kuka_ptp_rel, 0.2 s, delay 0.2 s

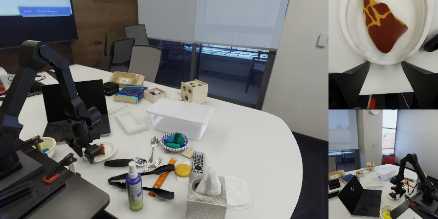R joints 3 130 45 -5 0 9, 271 14 20, 0 -1 -100, -10 -100 1, 73. Camera -146 -633 616, 77 45 -45, 51 -86 0

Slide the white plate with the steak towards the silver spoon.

PTP_REL {A1 0.16, A2 0.91, A3 2.76, A4 -1.84, A5 0.08, A6 2.93}
